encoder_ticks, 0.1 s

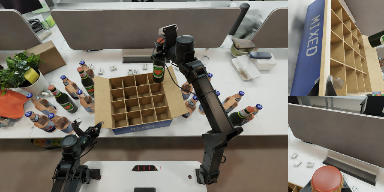R joints 22 114 129 -31 -5 -1, 539 -71 405, 85 44 -29, 46 -89 -1, 28. L joints -4 19 14 -15 19 -54, 235 229 156, 84 -40 -37, 10 -56 82, 4. Camera -8 2 896, 48 0 -87, 0 -100 0
2300,3347,3516,1697,1990,2041,28,2002,2270,2209,1878,2266,1432,4

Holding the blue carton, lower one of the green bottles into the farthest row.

2336,3357,3522,1786,2020,2046,0,2002,2270,2209,1878,2266,1432,0
